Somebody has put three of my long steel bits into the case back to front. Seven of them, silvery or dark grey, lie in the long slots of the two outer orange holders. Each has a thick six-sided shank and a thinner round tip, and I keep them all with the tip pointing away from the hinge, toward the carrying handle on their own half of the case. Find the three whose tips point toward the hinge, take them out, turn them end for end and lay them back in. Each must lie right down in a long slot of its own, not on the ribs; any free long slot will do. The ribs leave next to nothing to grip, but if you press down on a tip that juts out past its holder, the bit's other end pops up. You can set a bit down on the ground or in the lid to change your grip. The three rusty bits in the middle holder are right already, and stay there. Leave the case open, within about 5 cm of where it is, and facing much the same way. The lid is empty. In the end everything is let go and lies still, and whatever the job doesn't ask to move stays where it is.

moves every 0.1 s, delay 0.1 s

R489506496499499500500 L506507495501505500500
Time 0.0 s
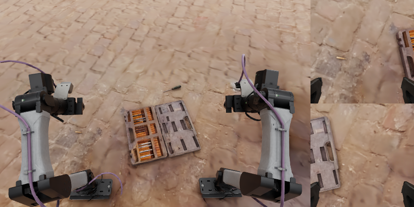C556 R589655352498587549600501502089 L412656349499587549600499504090

R479512492 L512514489501510499500
R458524483498497499500 L526528477503522498487
R446529477499498498500 L537534469506532497487
R439533474499499498500 L547541462508541496482
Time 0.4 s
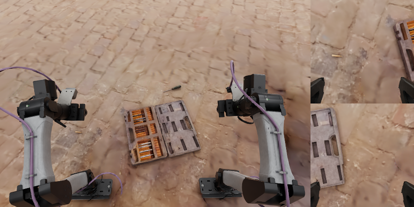C556 R579661349495589546600501509089 L416664344505588547600498494081

R441534476500502498500 L552542462510546495488
R443535480500505498500 L553543464511548494484
R444535481500507498500 L553542465511548494490
R444534483501508499500 L553541465511547494485
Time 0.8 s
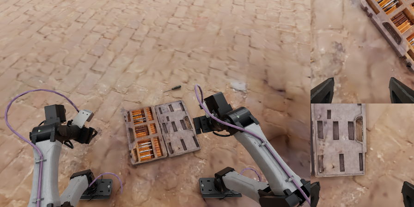C556 R555674338493591541597498522089 L429681331528585544589494455060

R443536483501508499500 L553540464511547493489
R444536485501508499500 L552540463511546493484
R444535485501508500500 L550540462510545492489
R442534485501507500500 L550539467511541490488
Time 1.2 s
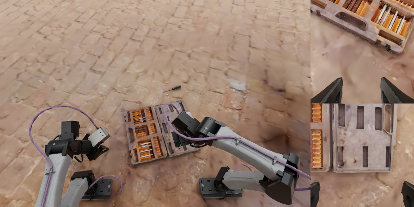C556 R535687329495593537596495526089 L444697318550581531560494420040

R439536483501505500500 L549538472511536488493
R441538485501504500500 L546533487511523484500
R443535488501503502500 L542525501511512480500
R459533499503504504500 L534513512509503480500
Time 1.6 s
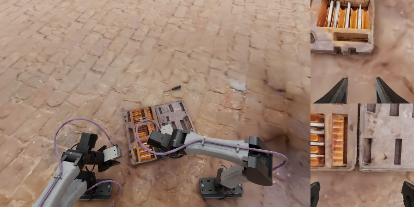C556 R516702321499594534596491528089 L458713308565575515526496404031

R474534507503504504500 L528503515508499481500
R488530510503504503500 L520494514506499486500
R496528509503503501500 L514491509504500490500
R500517508503503500500 L509491504502500493500
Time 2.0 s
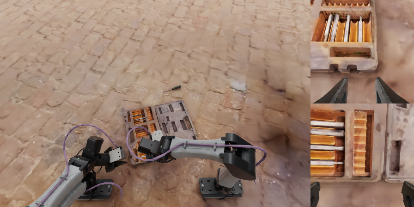C556 R507713320495594534596495527089 L464718311573565520526500404031

R501508507502503500500 L506494499500501495500
R502503506502503499500 L505496497499502496500
R504502505502502498500 L504498495498502496500
R506503504501502497500 L503499496498502497500
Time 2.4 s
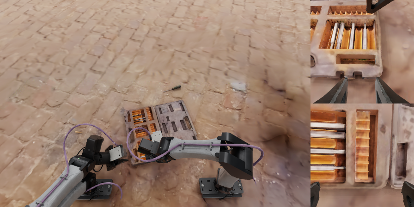C556 R506715321494593535596497526089 L466716313575562522527502404031

R507503504501502497500 L502500496
R506503503501502497500 L501500498
R505502502501501497500
R504501501
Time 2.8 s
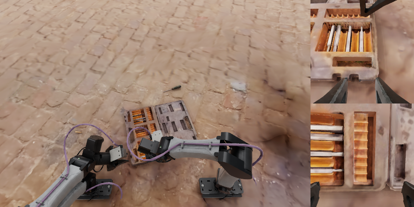C556 R506716322495593536597496525089 L467715312577560520525500403031

R502500500
hold
hold
hold
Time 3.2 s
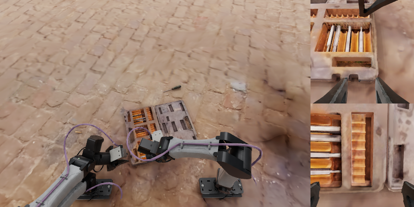C556 R507716322496593536597494525089 L467715312577560520525500403031

hold
hold
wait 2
R500503502 L502503501
R500506504 L505506502500502499500
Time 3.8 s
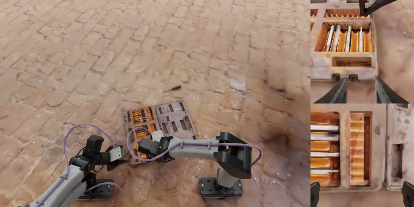C556 R507716322497593536597494525089 L467716312577560520525500403031

R501512506500501501500 L511511505501504497500
R501517508 L515512509502505496500
R501517506 L517507510504506495500
R499514504 L517500514507505493500
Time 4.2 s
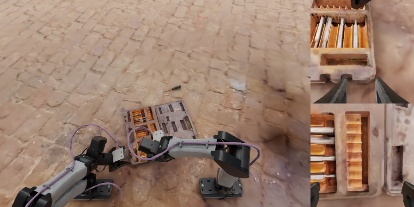C556 R508719324498593536597493523089 L469722311577562513521494403031

R497508502 L513493514509503493500
R497504502 L509491511508502494500
R498503501 L506490508506501496500
R499503501 L504493504504501497500
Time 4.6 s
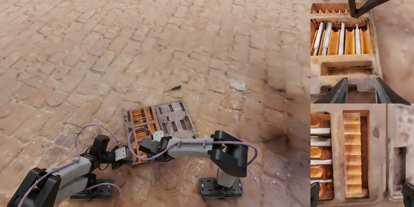C556 R508721324498593536597494522089 L471723313580559513519497402031

R500503500 L503495502
R500503500 L503496501
R501503500 L502497501
R501502500 L501498501
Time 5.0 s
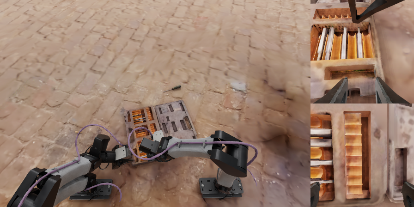C556 R508721324497593537597494523089 L472722314581557514518499402031

hold
hold
hold
hold
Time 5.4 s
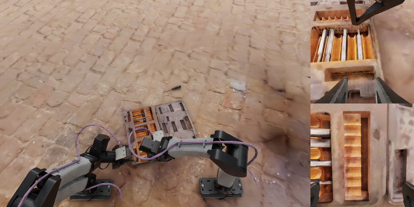C556 R508722325497593537597494524089 L472722314581557514517499402031

R500503498 L500500500
R500505498499500499500
R500509497498500498500 L504501501
R501512497497500497500 L507503502
R501513497497500496500 L512506503499501500500
R502512497498500496500 L514508506
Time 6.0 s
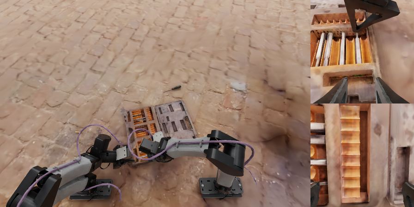C556 R509725324500594535597492524089 L474721314582556512516498401031

R502511498498500496500 L512507508501499500500
R502510498499500497500 L511502512504498499500
R502509498499500497500 L506499512504497499500
R503509497498500496500 L503499510504497500500
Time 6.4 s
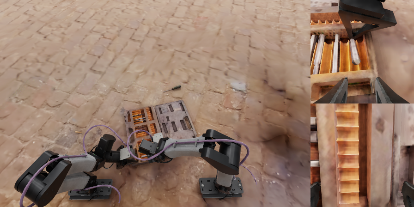C556 R509728324502594534597489524089 L478724314583555509513496401031

R503509497498500496500 L501500508503497501500
R503509497498500496500 L500502506502498502500
R503509496498500496500 L499503504501498502500
R503509496498500497500 L499503504
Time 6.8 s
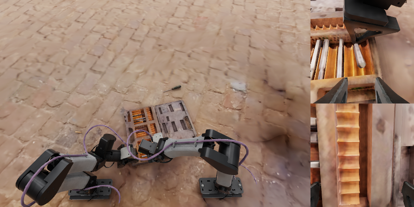C556 R509728324502594534596489524089 L478723315583554511514498401031

R503509496498500497500 L499503503
R504509497498500497500 L499502502
R503509497498500497500
R503509496498500497500
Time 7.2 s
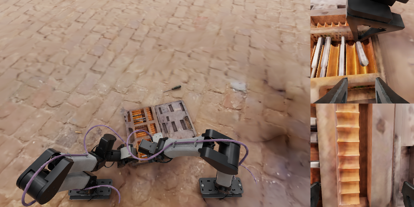C556 R509728324503594534596489524089 L478724316582555512516499401031

R503509496498500497500
R503509497498500497500
R503509497498500497500
R503509496498500497500
R503509497498500497500
R504509496498500497500 L502500500
R503509496498500497500 L504500499
R503509497498500497500 L508501500500499500500
R503509497498500497500 L510501501
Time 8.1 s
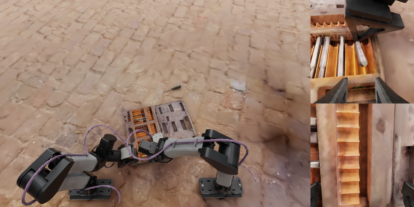C556 R509728324503594534596489524089 L479724315582556512515498401031

R503509496498500497500 L512501503501497500500
R503509496498500497500 L513500506501496499500
R503509496498500497500 L514500508501496499500
R503509497498500497500 L514500510501497499500
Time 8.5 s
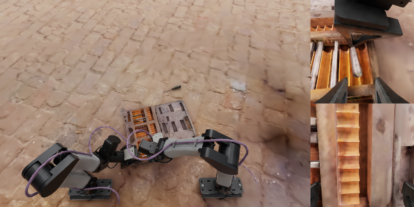C556 R509728324503594534596489524089 L483725314582556511515498401031

R504509496498500497500 L511500509501497499500
R503509496498500497500 L508500508
R503509496498500497500 L504500505
R503509497498500497500 L502500504
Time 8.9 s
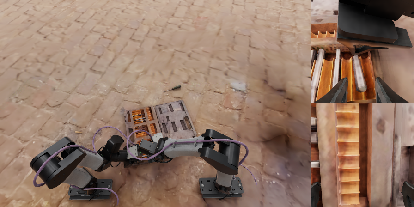C556 R509728324503594534596489524089 L486725316582555513516498401031

R503509497498500497500 L501500503501499501495
R503509496498500497500 L501500503501499501495
R503509496498500497500 L501500503501499501494
R503509497498500497500 L500500503501499501494
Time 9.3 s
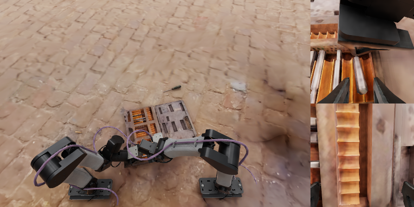C556 R509728324503594534596489524089 L486725316582555513517499401026

R503509497498500497500 L500500501500500500494
R503509496498500497500 L500501500499500500494
R503509496498500497500 L500501499499500500494
R503509497498500497500 L500500500500500500494
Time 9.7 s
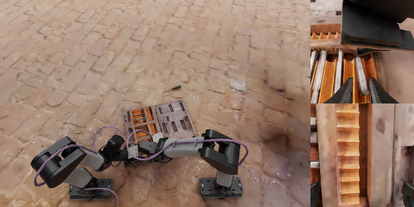C556 R509728324503594534596489524089 L486725317582556514517499401017

R503509497498500497500 L500500502500499500494
R503509496498500497500 L499500502501499500495
R503509496498500497500 L500500502501499500495
R503509497498500497500 L500500502501499500495
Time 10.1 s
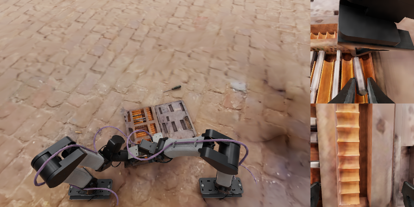C556 R509728324503594534596489524089 L486725316582556513517498401014

R502505497499500498500 L498499501501499500507
R501502497499500499500 L497498501
R499497498500500501500 L493493498
R497492499501500503500 L490488497
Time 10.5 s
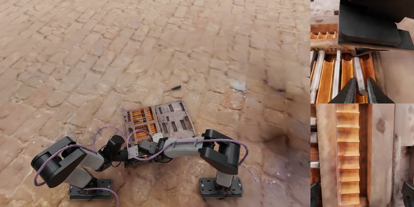C556 R509728324503594534596489524089 L486725316582556513517499401013

R496483499501500504500 L485482494
R495474499502500505500 L483482488498502501507
R496463498502500505500 L477481488497503502500
R497455498503500505500 L474482487495505502500
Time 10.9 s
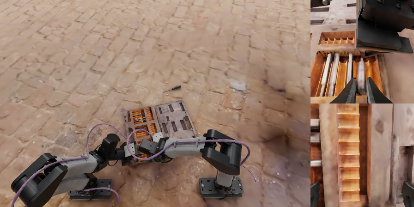C556 R509726324501594534597490524089 L482717319582553520522503402011

R511456502502500505500 L467489501494506503500
R525460505501501505500 L463496512493508503500
R545468508500500503500 L461501522494510502500
R560477511498500502500 L463502524495513499500
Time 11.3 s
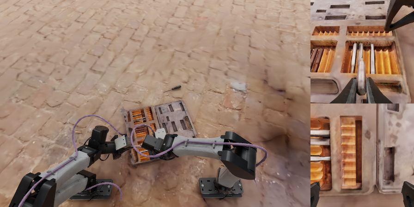C556 R512714325495593536597496523089 L470713328578558524528502404011

R565482510497499501500 L466497526499515496500
R562483509497498502500 L468491529501515494500
R547485506497496502500 L470490528502513494500
R536488503497494501500 L472490526501511493500
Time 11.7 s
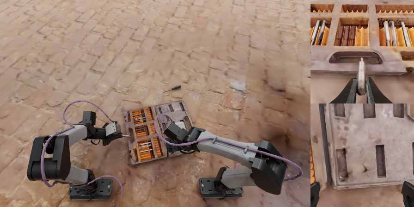C556 R534709331496594534598498517089 L454715344576562519525500403011

R517493499498493500500 L472490525499510493500
R507496496498494500500 L471490528498508492500
R500497495499496500500 L476497523497507492500
R499497496500497501500 L482503515496505492500
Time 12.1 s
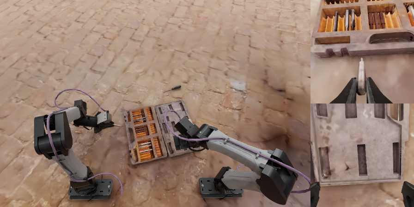C556 R541707332495595532598498520089 L441715360576563517519504402011

R499496497 L495516499495505492500
R499496497 L503525490495503492500
R499496498 L506526487495502493500
R499497499 L505524489497501493500
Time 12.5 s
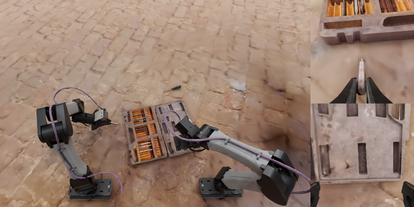C556 R541707331494595532598499522089 L436722365578562514516502401011

L503523489498501495500
L502526488497502496500
L502523487497502497500
L502519487496502497500
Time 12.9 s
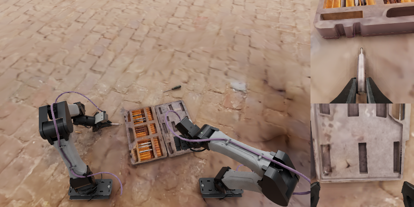C556 R541707331494595532597499522089 L435728365579559515516503401011

L503513487496502498500
L504509487496501498500
L504507487496501498528
L504507487495501498528
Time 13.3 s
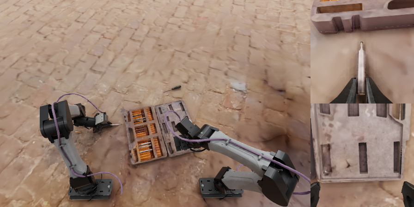C556 R541707331493595532597499522089 L435731365579559515516503401017

L505504487495501497516
L506501487495501496500
L506501487495501496500
L505501488495501496500
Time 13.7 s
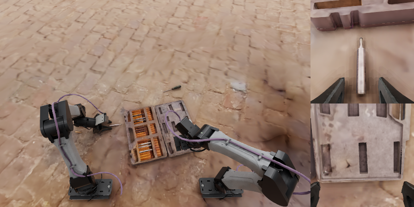C556 R541707331493595532597499522089 L435732364579560515515504401038

L504501490496501497500
L502501494497500498500
L501501496
hold
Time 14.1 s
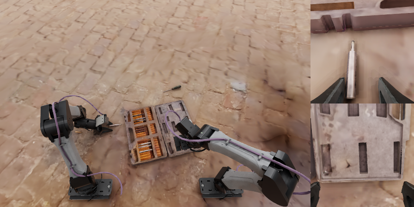C556 R541707331493595532597499522089 L436732362581557512515500401038

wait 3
L498495502501500502500
L497489505503500502500
L496479509506497504500
L495469513509494506500
L496465516505479511500
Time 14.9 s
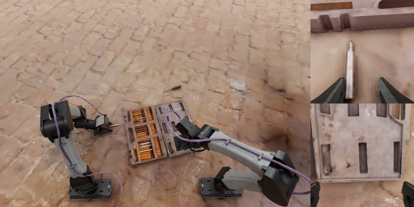C556 R541707331493595532597499522089 L436731361581558512515499401038

L497465522502465514500
L497470525494447517500
L497474532490435519500
L493477537486425518500
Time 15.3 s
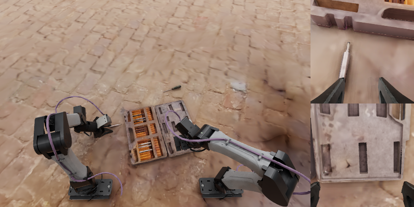C556 R541707331493595532597499522089 L438726357564572527543495410038

L490479538484417517500
L488480535483413515500
L488481531483411514500
L487478530483411510500
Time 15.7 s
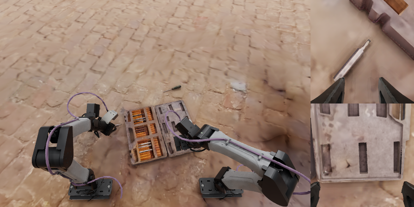C556 R541707331493595532597499522089 L439726359528590533587492451038

L488479528483412506500
L488486519480412498500
L490491509478413491500
L494491504482415487500
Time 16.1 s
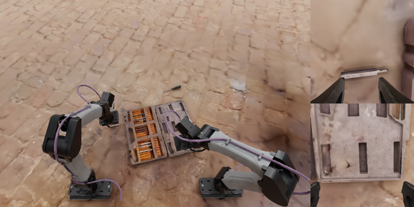C556 R541707331493595532597499522089 L439723367499598520596495527038

L498492501485416485500
L501493502493419486500
L505494505499422489500
L507496509504432492500
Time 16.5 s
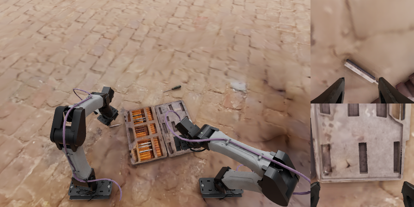C556 R541707331493595532597499522089 L437724365501600502548498588038

L507498512507440495500
L506500513507454496500
L505499515508464497500
L505496517509477498500
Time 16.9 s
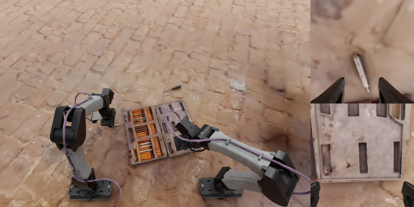C556 R541707331493595532597499522089 L437726364502600501495499600038

L505495516508486499500
L504494515508493499500
L504493515508496499500
L504493515507498500500
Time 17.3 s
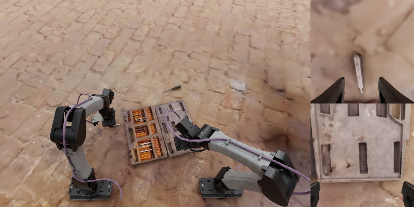C556 R541707331493595532597499522089 L437726365502600503481498598038

L504492514507498500500
L503492513506499500500
L502493511505499499500
L501493509504500500500
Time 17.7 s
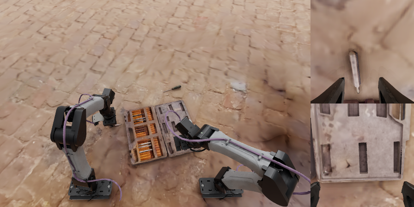C556 R541707331493595532597499522089 L438727366502600505480495598038

L501493507504500500500
L500494505
L500495503
L500495501
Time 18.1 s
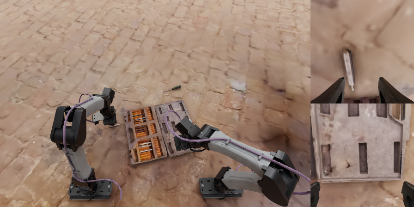C556 R541707331493595532597499522089 L438726368502600508479493598038

L500496501
L500497500
hold
hold
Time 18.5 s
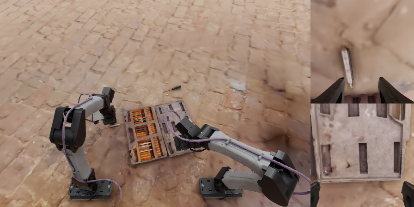C556 R541707331493595532597499522089 L438725368502600509479491597038

hold
L500503498498500500500
L500505497497499500500
L500510493495497499494
L500516489492495499494
L500521486490495500495
L500526483488495500500
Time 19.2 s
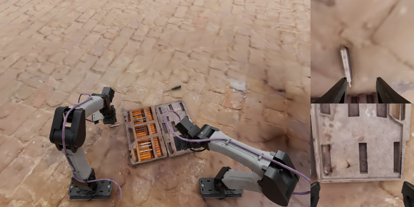C556 R541707331493595532597499522089 L438725369502600509477491597033

L500529482487496500500
L499528482487497500500
L500526483488498500500
L500524484489499500500
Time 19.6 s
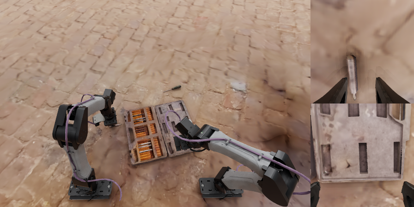C556 R541707331493595532597499522089 L438730366501600503475497597032

L500519486491499500500
L500516487492499499500
L501513488493499499500
L501513488493499499500
